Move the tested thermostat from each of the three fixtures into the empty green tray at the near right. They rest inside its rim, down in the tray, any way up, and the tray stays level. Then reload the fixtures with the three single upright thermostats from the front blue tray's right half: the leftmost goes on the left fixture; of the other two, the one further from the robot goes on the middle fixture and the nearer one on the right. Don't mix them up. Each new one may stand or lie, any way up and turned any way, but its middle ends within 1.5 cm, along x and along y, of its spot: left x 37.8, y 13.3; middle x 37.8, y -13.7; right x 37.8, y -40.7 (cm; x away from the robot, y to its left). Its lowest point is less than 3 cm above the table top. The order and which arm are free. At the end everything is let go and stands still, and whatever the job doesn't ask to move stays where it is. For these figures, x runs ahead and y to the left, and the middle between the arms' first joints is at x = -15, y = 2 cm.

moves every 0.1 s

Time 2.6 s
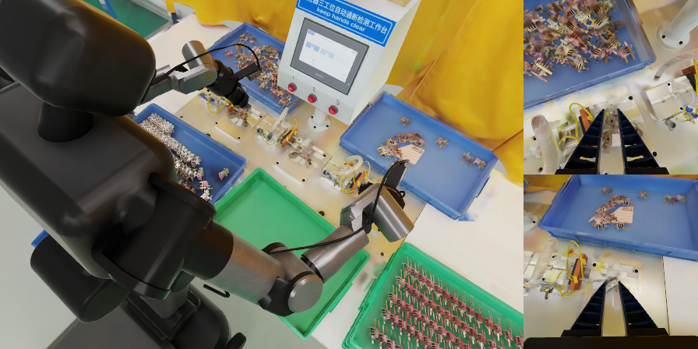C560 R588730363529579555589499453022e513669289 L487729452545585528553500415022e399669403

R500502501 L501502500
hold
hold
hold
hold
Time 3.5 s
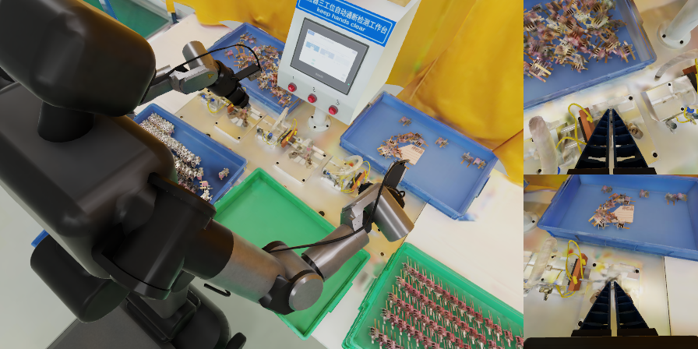C560 R588730363529579554589500454006e513668289 L487729452545585528553500415004e400669403

R500500500500500500494
R500500500500500500494
R500495500 L500493500
R500491500 L500486500
R499481498 L500472498501501500496
R499472497 L500463494
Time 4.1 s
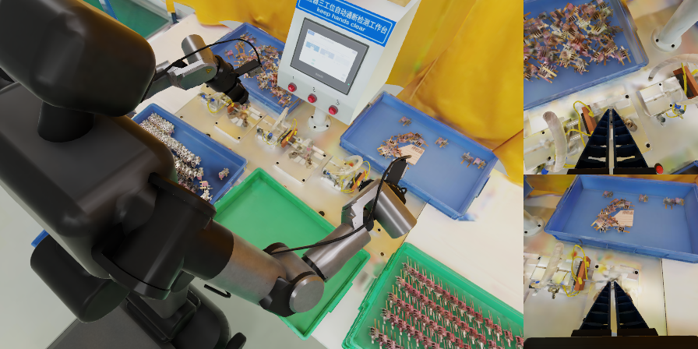C560 R587724363528579555589500454006e513668287 L487722451545585527552500415004e399668404

R495470492 L503469480501504499496
R490473487500499500494 L504480468500506499496e491497507
R479484478499498500494 L503494452499508500496e489501503
R473491473499498500494 L503499445501511501496
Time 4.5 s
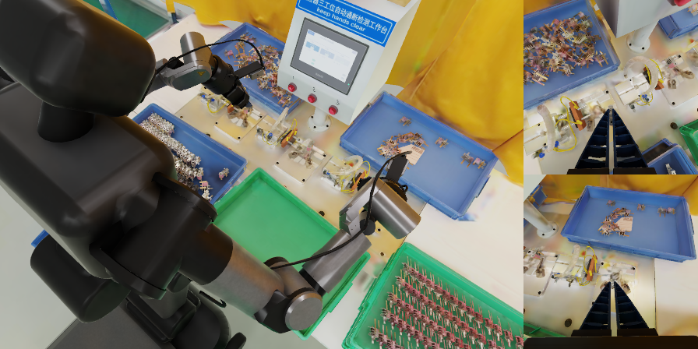C560 R581715358528579555590500455006e511668279 L490714435548584523544500410004e396668405

R466500466499498500494 L505502438500512501496
R463501464500497500494 L505501438500511500496
R460504462499497501494 L505501439500511500496e500501499
R462503461499498501494e470494455 L505501438500511501496e503496503
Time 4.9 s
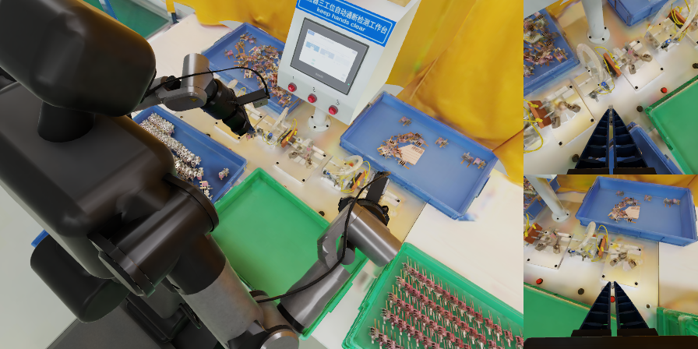C560 R566714344525578557591500459006e500670263 L493715409551585515529499404004e397671402

R461502462499497501494e468490456 L505500441501512501496
R462502460499497500494 L506500439501512500496
R462502462500498500494 L505500439500511499496
R462502462499498501494 L505500438500511500496e517495497
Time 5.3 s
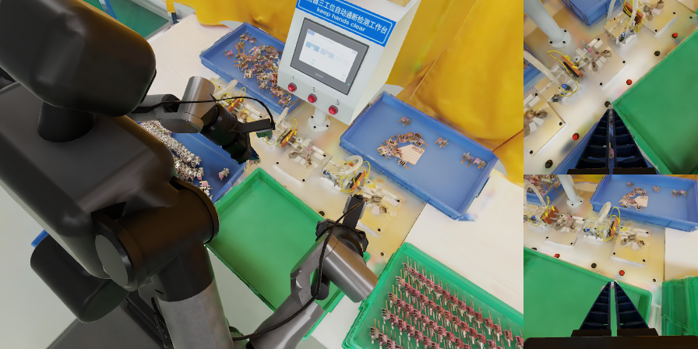C560 R551714329522579558593500464006e486667248 L496715384553585506513500401004e402672398

R467506467 L505501438500511500496e522491499
R473511472499499500494 L506498439501512500496
R480520480 L505506447500510500496
R486527486 L505514457500508500496
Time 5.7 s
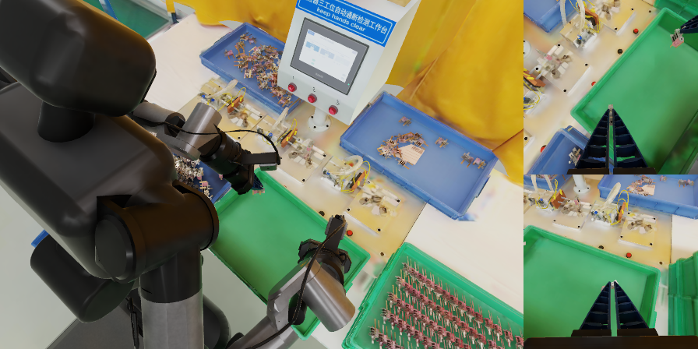C560 R542720319522579558594499466006e473665242 L499716360553585499498500400004e410671395

R491527493 L501525474501504500496e509495500
R496524497500500501494 L500532485500502500496e505493506
R499518499 L498529499
R499513500 L498522502
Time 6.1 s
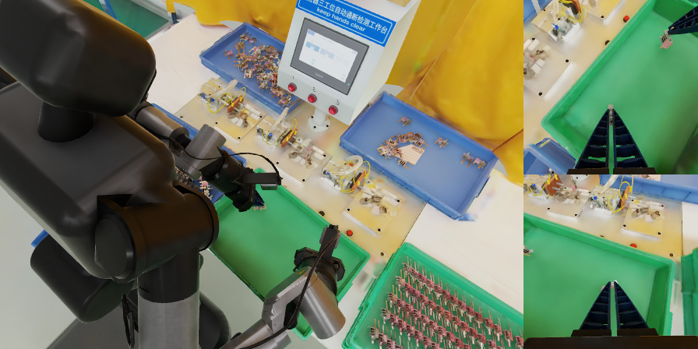C560 R540729318521579558594500466006e470666244 L500727354554584497494500400004e412670395

R500509500 L499515502
R500507500 L499512501e503494506
R500504500 L499506500e505493507
L499502503
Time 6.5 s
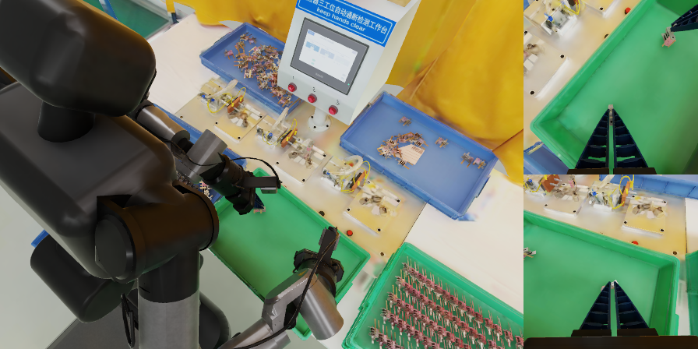C560 R540731318521579558594500466006e470667244 L500731354553584497495500400004e412669396

L499501502
hold
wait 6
R500499500500500500516 L500499500500500500518
R500499500500500500516 L500499500500500500518
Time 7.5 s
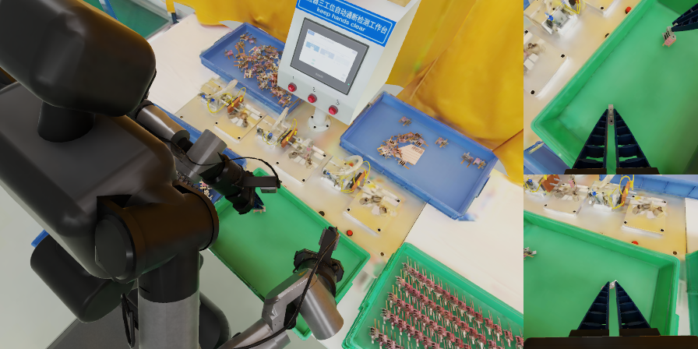C560 R540731318521579558594500466014e470667244 L500731355553585497495500400014e412668396

R499493499500500500512 L500496500500500500513
R499487498 L499492501e506490508
R499476501 L496482502e507486513
R499468505501499500500 L494474504
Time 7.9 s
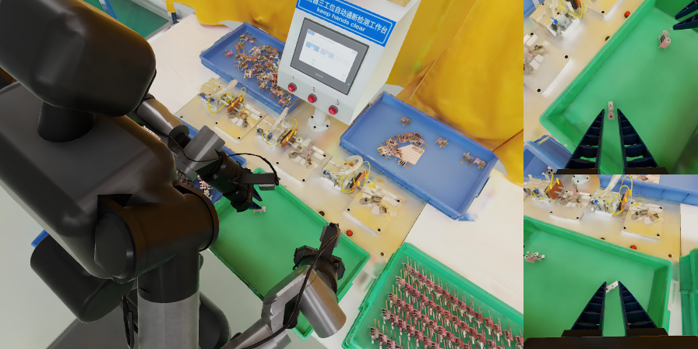C560 R540724319521579558594500466021e471666243 L498726355553585497495499400021e413665400

R500475520502497499500 L488475507501500501500
R500486533502497499500 L482479512
R500493551504496498500 L473489518500499502500
R501497561505495498500 L466496522500498503500
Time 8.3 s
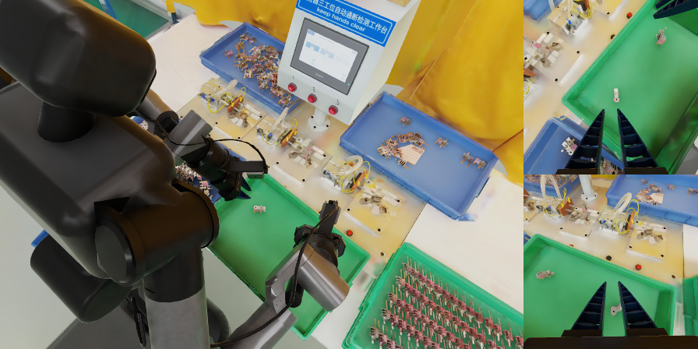C560 R540719334520576562595500470021e477669248 L488719360551586498496500400021e407662406

R500498565505495499500 L460501525501498503500
R501498565505495499500 L459501525500498503500e466491523
R500499565506495499500 L458502526500497504500e464489522
R501499565506495498500 L458502526501498504500
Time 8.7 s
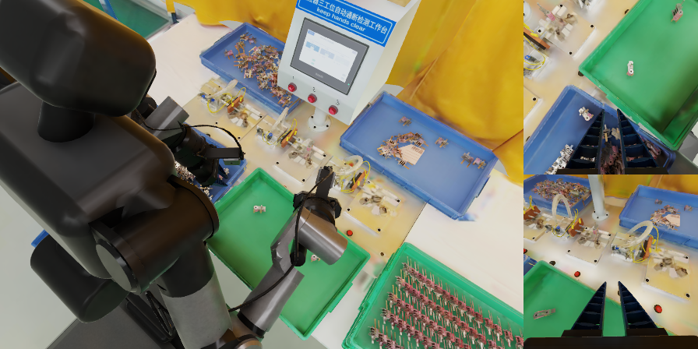C560 R540720360517571568597500476021e485677264 L471719370547588499499500400021e392659415

R501498565505495499500 L457502525500498504500
R501498564505495499500 L458501526500498503500
R501497565506495499500 L460501525500498503500
R500498564505496499500 L461502524500498504500
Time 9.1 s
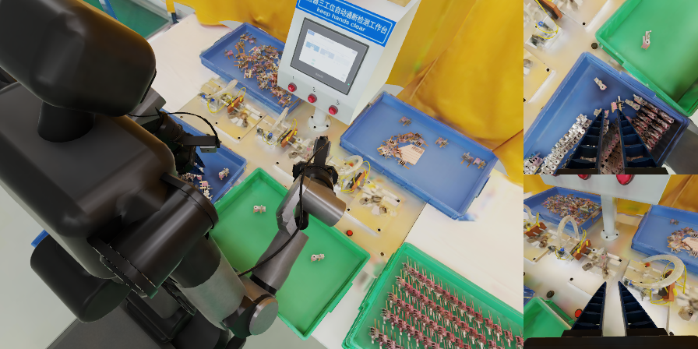C560 R540720386514566574598500482021e492681281 L453720380542591500501500400021e375652420

R501498556504496499500 L468501520500498503500
R500498549504496500500 L474501516
R501499533503498500500 L483501510500499501500
R499498521 L489501507
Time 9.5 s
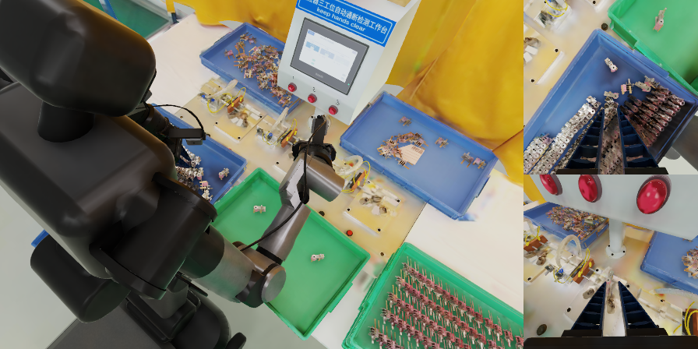C560 R540719403511562577599499486021e495680294 L444720385540592501503500400021e364646421

R500500509 L496499503
R500499503 L498500502
hold
hold
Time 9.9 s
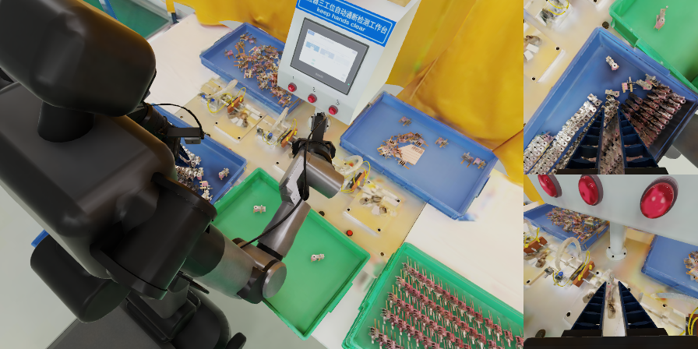C560 R540719405511562578599499486021e496680296 L443720386540592501503500400021e364646421

hold
R501506505 L506505500
R502511511 L512511501
R501518517 L517519501
R502523520 L520523501
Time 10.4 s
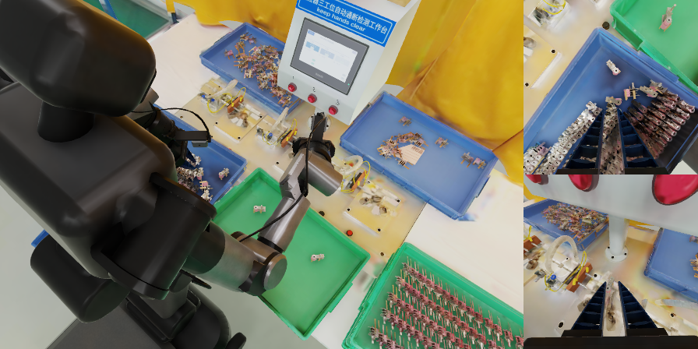C560 R541725410512562578599499486021e496680300 L448726387540592501503500400021e367650420

R500520514 L514519500
R499513508e507496504 L508513500
R500506503e506497499 L503507500
R501502500 L501503499
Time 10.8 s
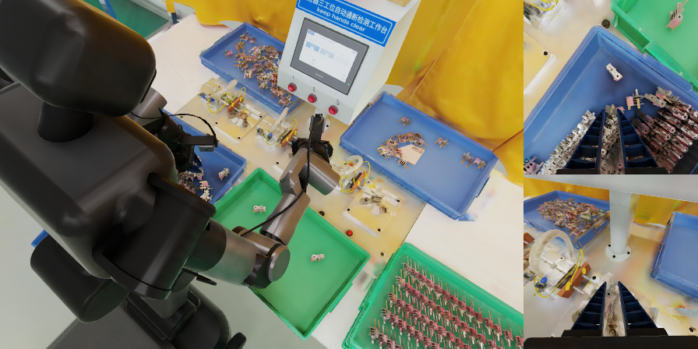C560 R541730413511562578599500486021e497679303 L451731387540592501503500400021e370653419

hold
hold
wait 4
R500500499500500500478 L500500500500500501478
R500500499500499500478 L500500500500500501478
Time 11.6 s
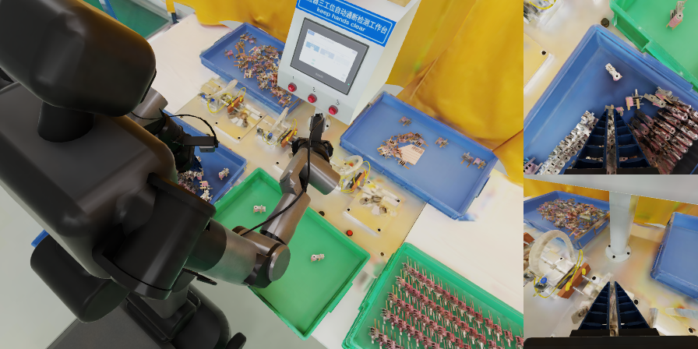C560 R541730413511562578599500486007e497679303 L451731387539592501503500400007e370653419

R500500499500499500492 L500499500500500500491
R500501499500500500495 L500499501500500500495
R499501500500500500495
R499501500500500500495
R500494500 L500494501
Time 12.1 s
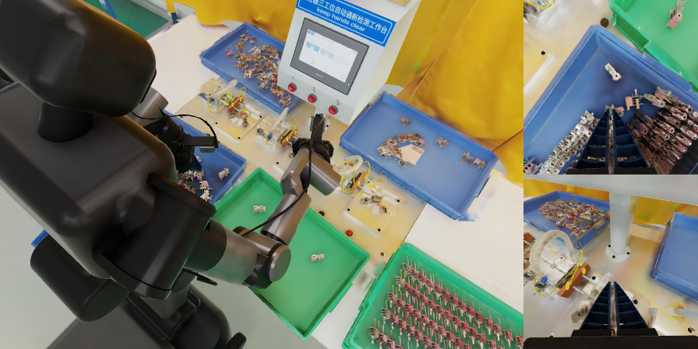C560 R541729412511562578599500487006e498678303 L451731386539592501503499400005e371653419

R500488500 L500489501
R500475497 L502476502
R499465494 L502466504
R496468483 L508467514
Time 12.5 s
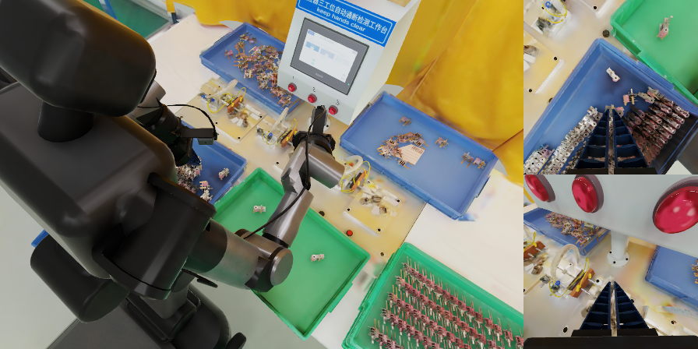C560 R540718411510562578599500487006e498678299 L451721387539592500503499400005e371648422

R492477472500498499495 L512472522
R487492455 L520483536501499499495
R485498445500498500495 L525492544
R483504439499497501495 L526497550501497500495
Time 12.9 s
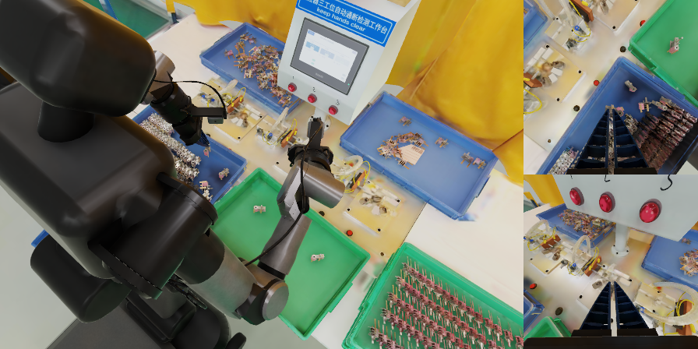C560 R535713393507561579600500491006e495679282 L459715402539592501503499400005e373641425

R484504438499497500495 L527498551501497500495
R483504438 L528498551
R483504439499498500495 L528498550500498499495
R483503439 L528498550
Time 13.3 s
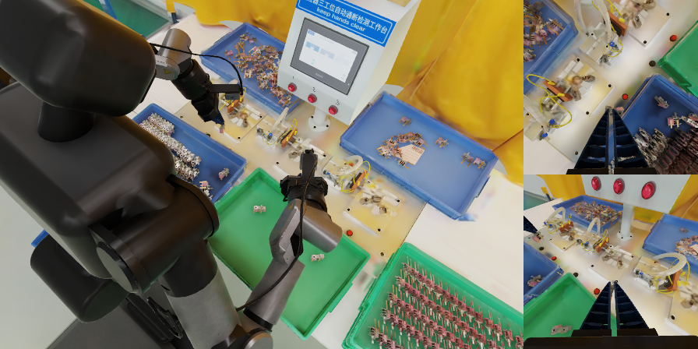C560 R528714368504561579600499496006e487674260 L469715424539592502505500400005e380639426

R484503438499498500495 L528498549500497500495
R483504439499498501495 L527498548500497500495e528507496
R484505440498498501494 L527498546e531508493
R487514452 L521508535
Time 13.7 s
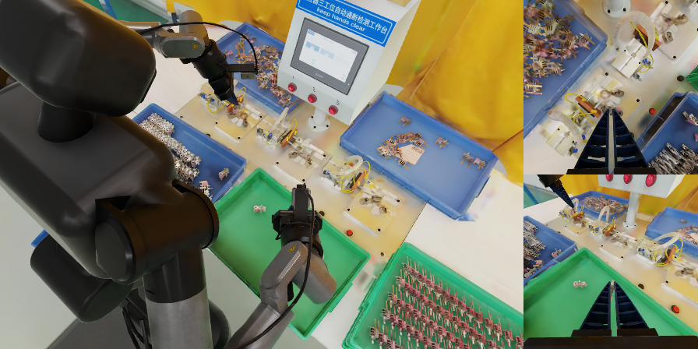C560 R522715345500561579600499500006e477665243 L479716444539592503507500400005e392641424

R491522462 L517515526500498499496
R494529478500501501494 L509521514
R498532489 L505523506
R498526497 L501522501
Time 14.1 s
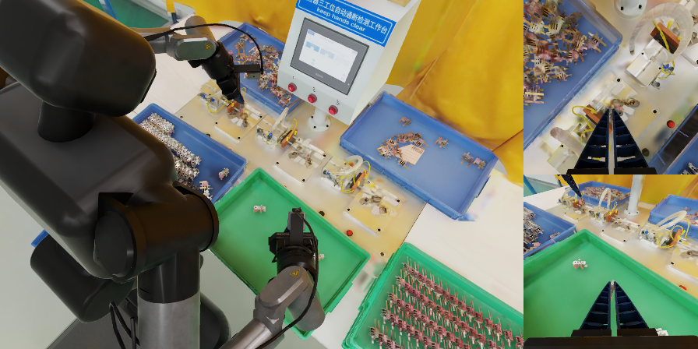C560 R520726337500562579600499500006e470664242 L482724450540592504508501400005e399644422

R499519500 L499518499
R499513501 L500512499
R499509501 L500509498
R500504501 L500504499
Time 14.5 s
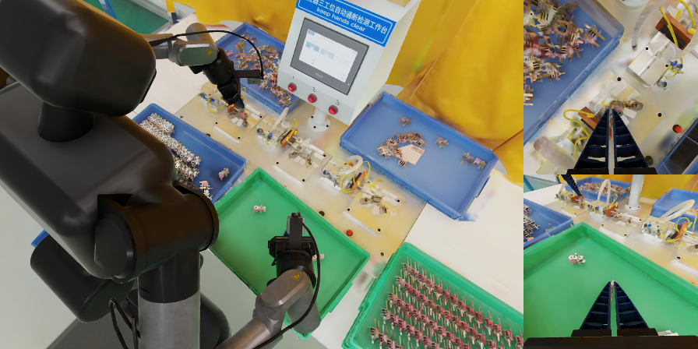C560 R520731337500562579600500500006e470666243 L482729450539592503508500400005e400646420

L499502499
hold
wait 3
R500500501500499500516 L500500500500500500518
R500500501500499500516 L500500500500500500518
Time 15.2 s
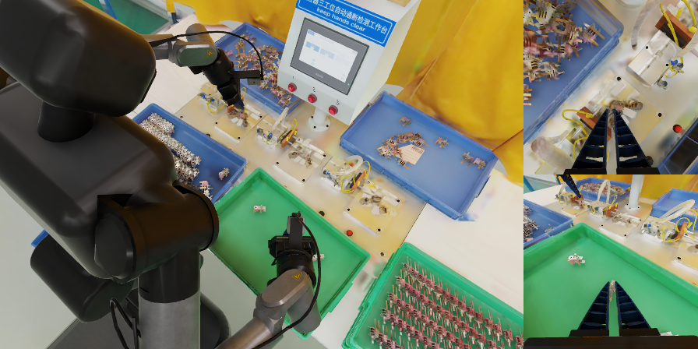C560 R520731337500561579600500500014e470666243 L482729449539592503508500400015e400646420

R499493499500500500512 L499496500500500500512
R499487497 L498493500
R495476498499499500500 L494484500
R491468501498498500500 L492476500
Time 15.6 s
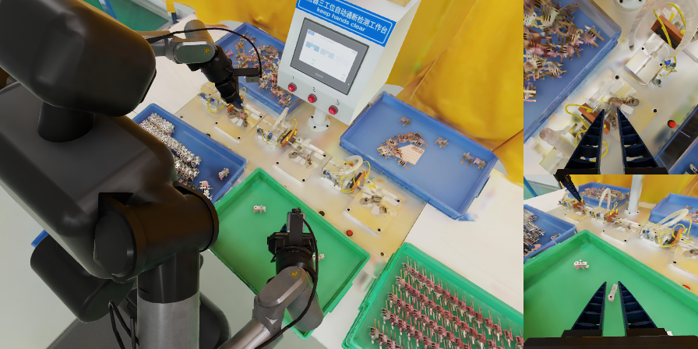C560 R519724337499562579600501500021e470664242 L481725449539592503508500400021e396644422

R480476513497496499500 L484471497
R471488524496495499500 L477469493
R459496536496493500500 L476475493
R455499544496493499500 L480480493
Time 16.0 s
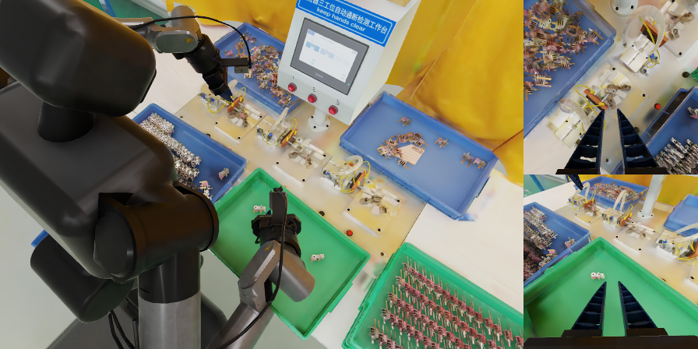C560 R506720347495567574600500506021e470666243 L472713446539592504508500400021e386639426

R452499547497492499500 L487486494
R452498548497492500500 L491491497
R453498547497493500500 L496496498
R453497548497493499500 L498499500
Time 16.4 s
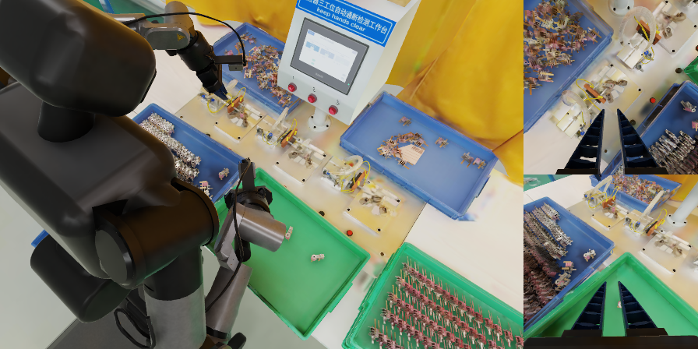C560 R487721365490572568599500515021e469677257 L469710445539592504508500400021e381637426

R457498543497493500500
R462497538498494500500
R475499525499496500500e514508522
R483499516500497500500e521503511
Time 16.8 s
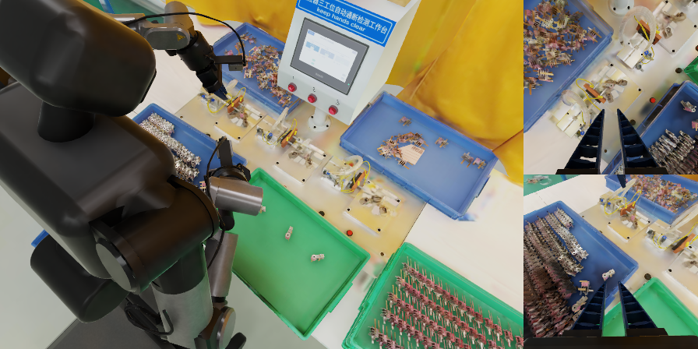C560 R473721378485574566598501522021e470683270 L469710445539592503508500400021e381637426

R495501506499498498500
R498500502
hold
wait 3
R499506504
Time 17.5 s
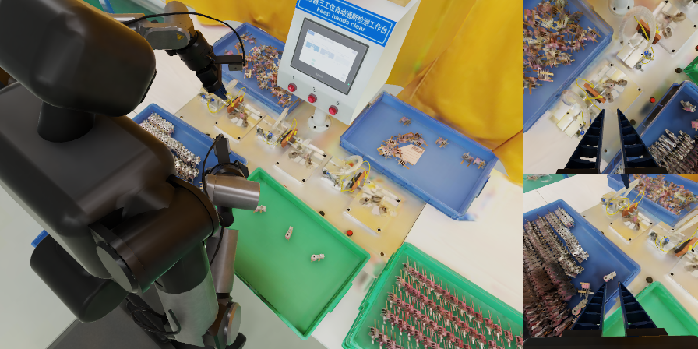C560 R472721379485574565597500523021e473683272 L469710445539592503508500400021e381637426

R498512510
R496517517e509502510
R496523519e511502512
R498520513
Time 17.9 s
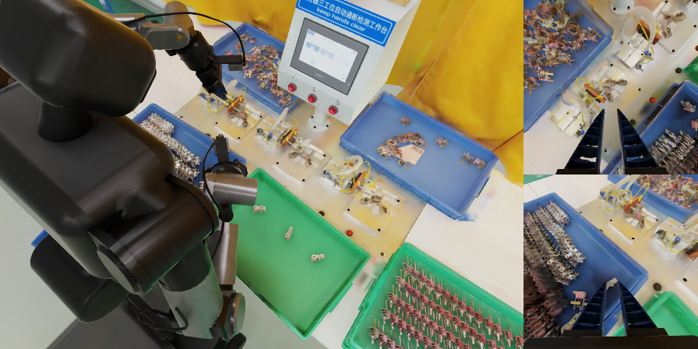C560 R471729385485575565597500523021e474684275 L469710445539592503508500400021e381637426

R499513507
R499505504
Re505500501
R500499501e505499500
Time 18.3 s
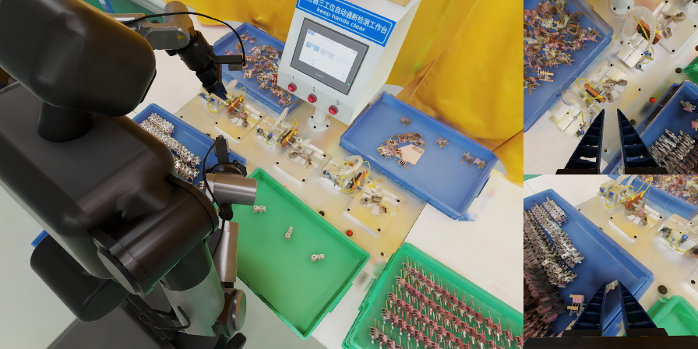C560 R470731386485575565597500523021e475684276 L469710445539592503508500400021e381637426

hold
hold
hold
hold
R500499501500500500478
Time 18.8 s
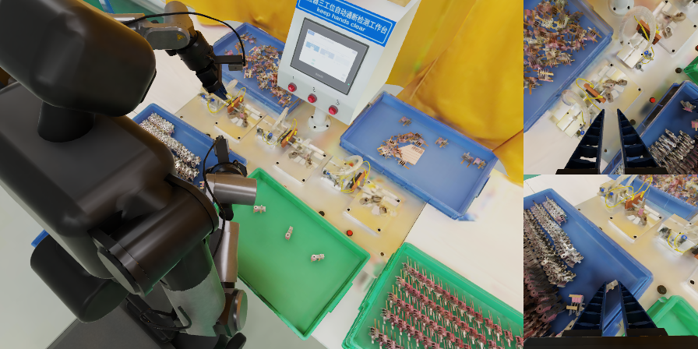C560 R470731386485575565597500523014e476684276 L469710445539592503508500400021e381637426

R500499501500500500478
R500499500500500500492
R500500500500500500494
R500500500500500500494
R500500500500500500494
R500494500
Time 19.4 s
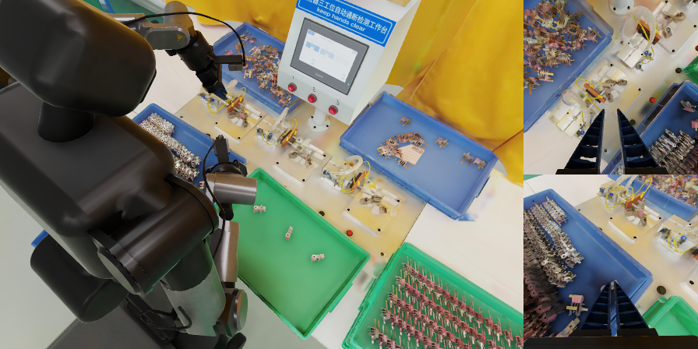C560 R470731386485575565597500523006e476684276 L469710445539592503508500400021e381637426

R500487500
R503473502
R506462503
R518463508e532496513
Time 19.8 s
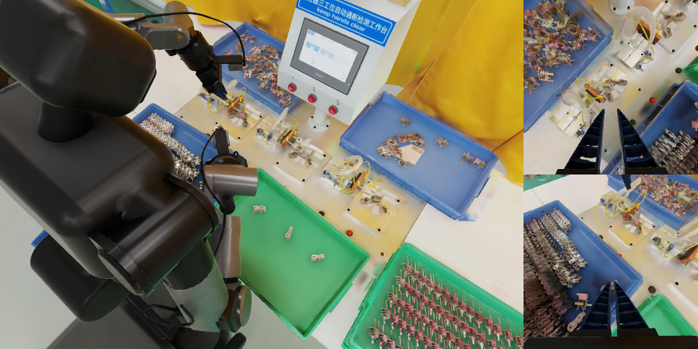C560 R472720387484575564597501523006e480684279 L469710445539592503508500400021e381637426

R529471511e542493514
R548485513501498498494
R557494516
R565498518500500499494
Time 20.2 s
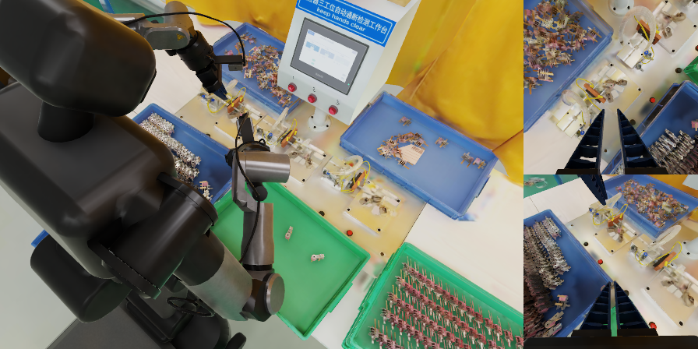C560 R490715392482574564597501526006e496679285 L469710445539592503508500400021e381637426

R563498519e540481518
R564498519500500499494e538479519
R564498518500499498494
R563497518500499499494
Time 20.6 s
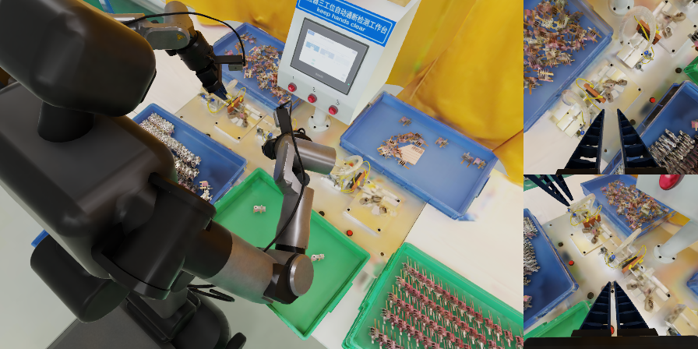C560 R515716400481575564596500529006e509672294 L469710445539592503508500400021e381637426

R562497518
R553503516501500500494
R543509514
R526520509
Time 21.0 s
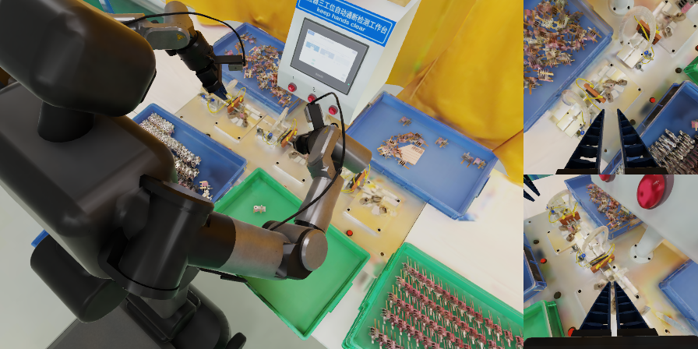C560 R534719406481574564595499530006e515666304 L469710445539592503508500400021e381637426

R513525506
R503524502
R500519501
R499512502
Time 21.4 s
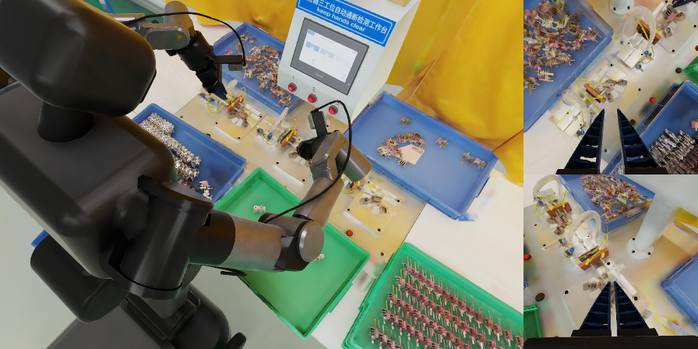C560 R537728407481574564596499529006e514666308 L469710445539592503508500400021e381637426

R499509501
R499504502
R498501501
R499499502
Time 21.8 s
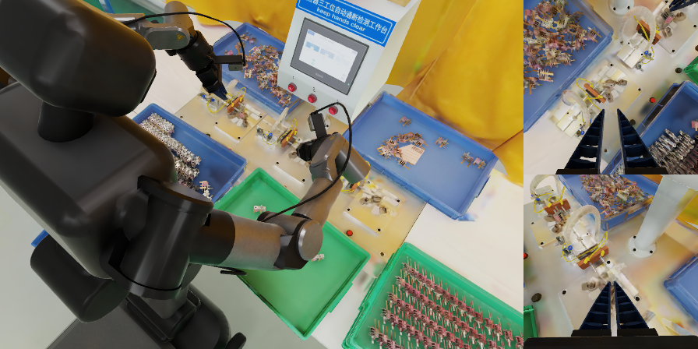C560 R537730407481574564596499529006e513666309 L469710445539592503508500400021e381637426

hold
hold
hold
hold
hold
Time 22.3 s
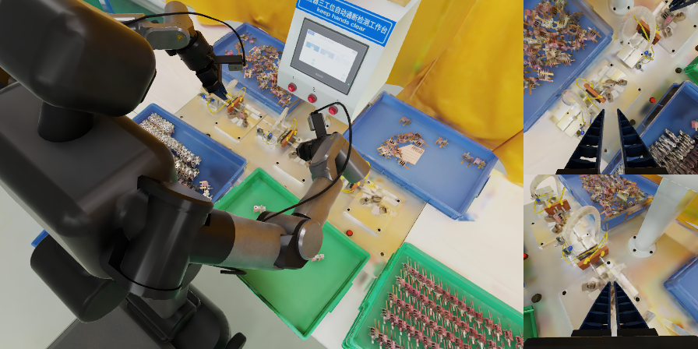C560 R537729407481574564596500529006e513666309 L469710445539592503508500400021e381637426

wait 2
R499500500500499500516
R499500500500499500516
R500494498499500500512
R500488497
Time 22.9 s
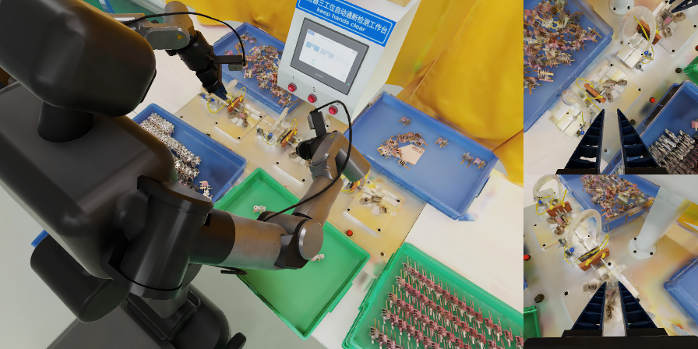C560 R536727407480574564596500529021e514666308 L469710445539592503508500400021e381637426

R497479492
R493473487
R479482481499498499500
R467493476498496499500
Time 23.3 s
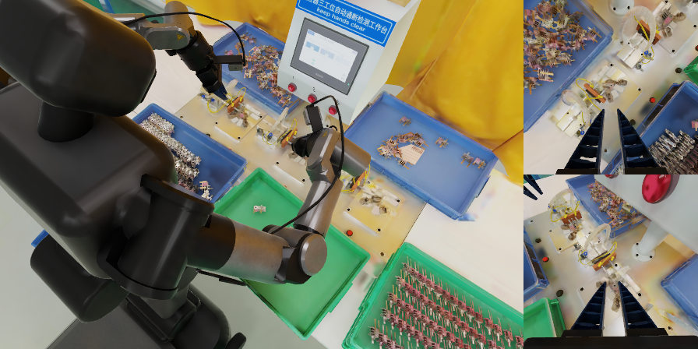C560 R530718402480575563595500531021e514667300 L469710445539592503508500400021e381637426

R454502469496495499500
R449503467496496499500
R444504466496495499500
R445505466496495499500
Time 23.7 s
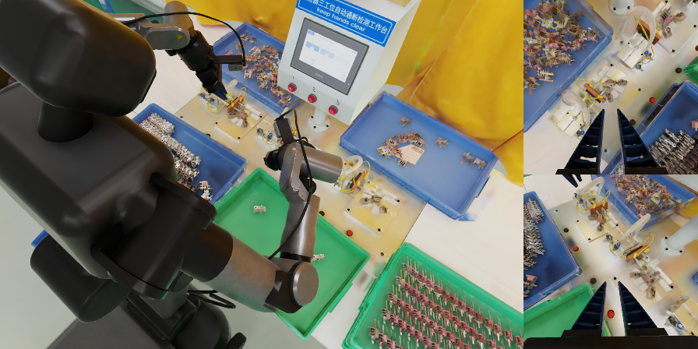C560 R509719389477578558593500537021e509671286 L469710445539592503508500400021e381637426

R445504467497495499500
R445504467497496499500
R445504466496496499500e489500472
R444503467496495499500e491498474
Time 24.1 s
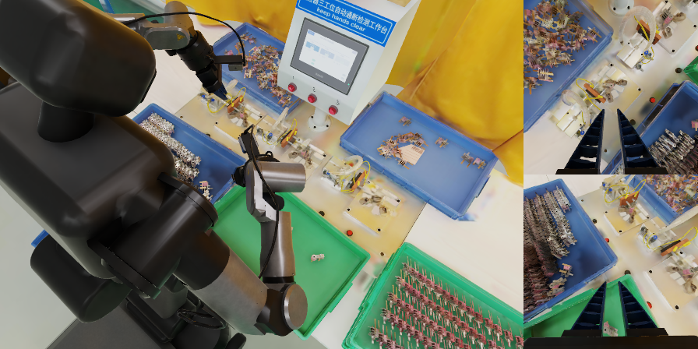C560 R487720376476581554591500542021e503673275 L469710445539592503508500400021e381637426

R445503467497494498500
R444503467497495499500
R450502471497496500500
R456501475498497500500e491499488
